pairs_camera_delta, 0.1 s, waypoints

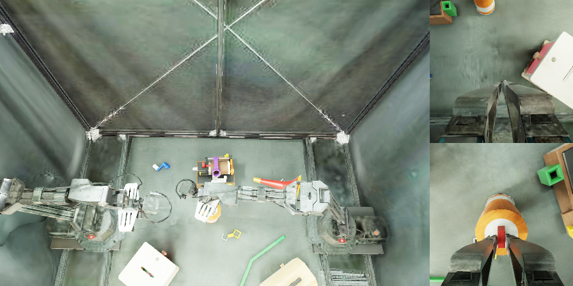R -13 254 1130, 3 45 89, 42 -82 40, 9. L -245 244 1004, 29 44 85, -2 89 -46, 0. Camera 1245, 1 -45 -89

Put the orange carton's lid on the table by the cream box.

R: position x=-6 y=+20 z=-46 rotation rx=+0.3 ry=-1.6 rz=+0.7 grip=-9 | L: position x=+1 y=+0 z=+0 rotation rx=+0.2 ry=-0.2 rz=+0.2
